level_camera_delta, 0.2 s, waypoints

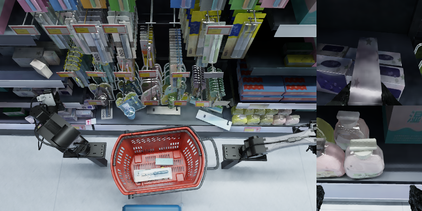R 795 1323 412, 0 58 82, 100 1 -1, 91. L -554 1077 526, -14 25 96, 99 1 14, 25. Camera 1607, -2 92 39, 100 2 0

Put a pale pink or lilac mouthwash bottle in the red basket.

R500500500500500500501 L513502480489512496495
